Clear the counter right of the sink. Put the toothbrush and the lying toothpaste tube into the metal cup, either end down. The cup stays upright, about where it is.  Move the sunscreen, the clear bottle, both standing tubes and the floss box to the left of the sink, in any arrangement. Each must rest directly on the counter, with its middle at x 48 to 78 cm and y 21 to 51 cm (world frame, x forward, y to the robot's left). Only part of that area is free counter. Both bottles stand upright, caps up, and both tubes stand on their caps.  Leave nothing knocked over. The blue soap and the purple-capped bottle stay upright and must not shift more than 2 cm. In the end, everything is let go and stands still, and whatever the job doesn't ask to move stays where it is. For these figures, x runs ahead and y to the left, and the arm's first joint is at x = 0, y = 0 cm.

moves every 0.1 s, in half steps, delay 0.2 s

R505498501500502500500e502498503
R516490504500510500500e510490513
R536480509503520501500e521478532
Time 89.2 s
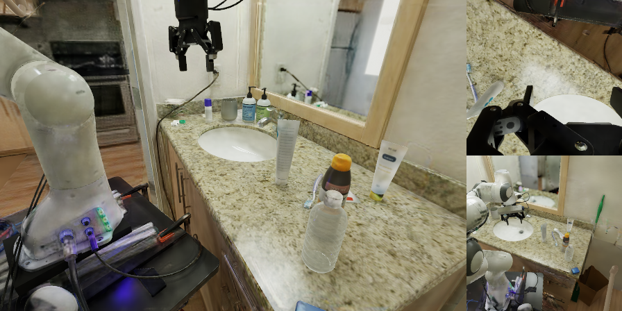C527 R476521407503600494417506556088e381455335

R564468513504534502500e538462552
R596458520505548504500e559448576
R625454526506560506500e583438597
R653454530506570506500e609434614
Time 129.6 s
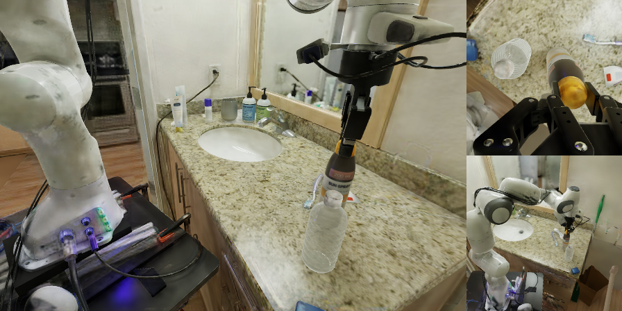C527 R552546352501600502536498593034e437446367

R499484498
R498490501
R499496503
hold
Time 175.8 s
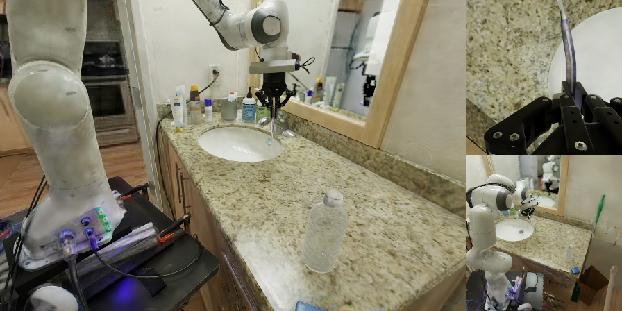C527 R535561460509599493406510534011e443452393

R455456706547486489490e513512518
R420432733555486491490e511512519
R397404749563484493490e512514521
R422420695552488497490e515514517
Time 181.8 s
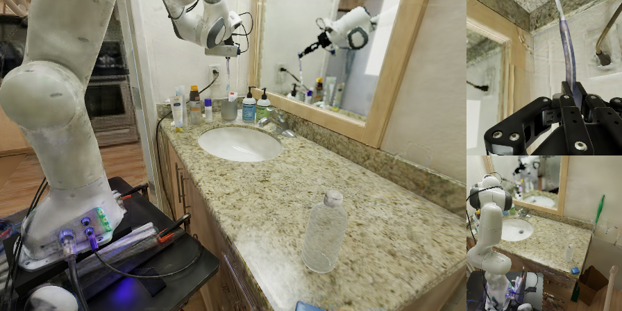C527 R494519560513559580402495520011e449461405

R520562525507500500490
R509564520509500499490
R504568514508498498490
R502574508505498497490
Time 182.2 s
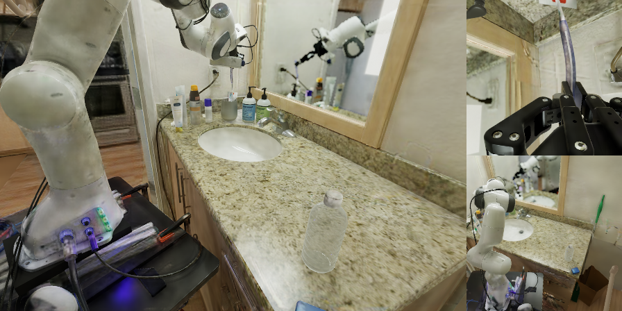C527 R498529562512559580402492521011e454467408

R502578503505498497490
R503578501505498497490
R500578500505498497490
R500568500505498497490
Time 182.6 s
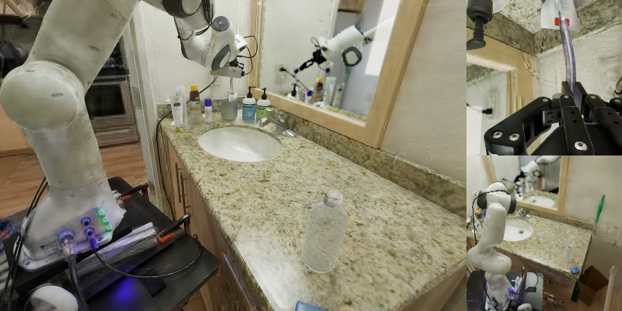C527 R498539561512559580403492521011e457470410

R499558503505498497490
R499540505507498496490
R500528507507498496490
R499516510507496496517
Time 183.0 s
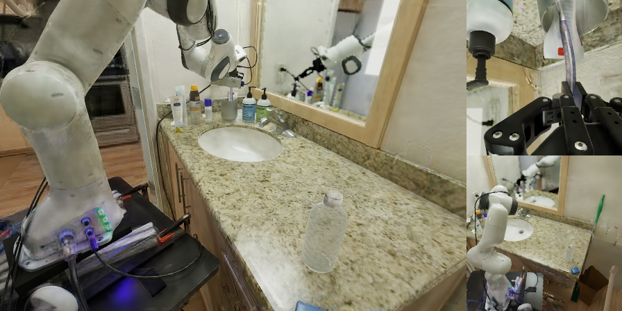C527 R498549559512559580403492521011e460473411

R499510510505496497517
R502506511505498497517
R502504511505498497508
R496484493504498500500
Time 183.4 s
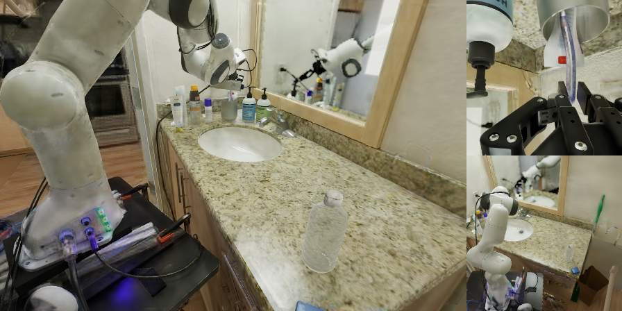C527 R498551559512558580402492520024e460474411

R490466476
R473442474
R458422472
R437412496
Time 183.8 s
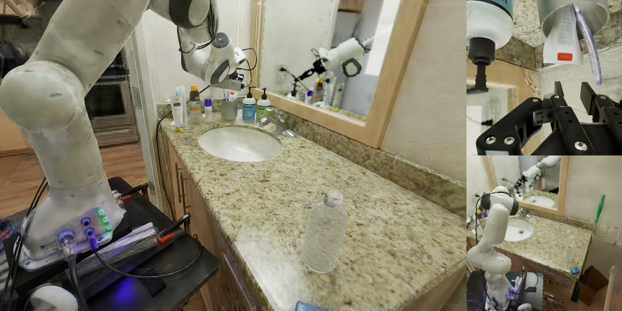C527 R498549558512557581402492520028e460473410

R420412517
R411420534498502504529
R411424546496504505529
R440448533498504504527
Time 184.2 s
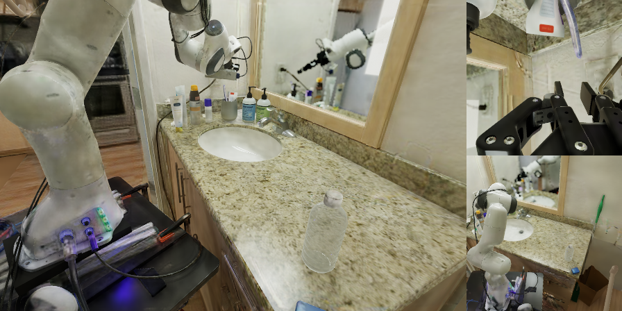C527 R490537559512555583402493518029e455467407

R471466522498504504517
R498486508498504504509
R511500503498504504500
R509504504
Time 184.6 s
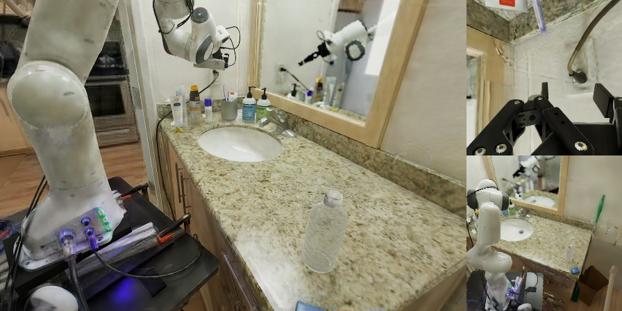C527 R480529564512556582402493519057e446462410

R501502506
R498500508
R496500509
R497500506
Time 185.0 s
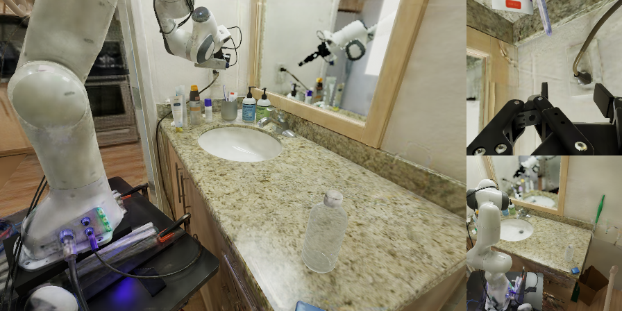C527 R481529563512556582402492520057e446462410

R500502504
R502502503
R503504501
R501502502
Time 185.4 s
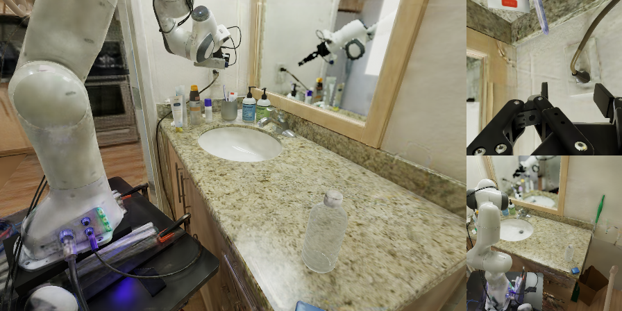C527 R481529564512557581402491520057e446462410

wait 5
R517506493497502499500e501498497
R562522463490508499500e503494489
R634546416478520499500e506488475
R712568349465534500500e510478457
R676550366469528499500e506478459
